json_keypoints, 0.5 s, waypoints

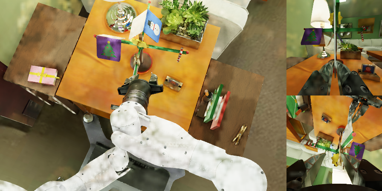R 506 56 319, 71 12 -69, -38 90 -23, 53. L 486 96 113, 98 21 6, 21 -98 0, 3. Camera 224 -60 1336, 20 9 -98, 39 -92 0
{"right": {"points": [420.2, 41.4, 401.7, 519.5, 23.4, 327.2, 492.0, 89.2, 310.6]}, "left": {"points": [368.6, 70.5, 106.7, 488.1, 84.7, 113.4, 483.2, 107.3, 113.4]}}

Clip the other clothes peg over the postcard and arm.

{"right": {"points": [381.7, -50.8, 333.3, 491.5, -63.0, 273.8, 446.6, -25.6, 229.0]}, "left": {"points": [368.6, 70.5, 106.8, 487.8, 86.2, 113.3, 483.5, 105.8, 113.3]}}
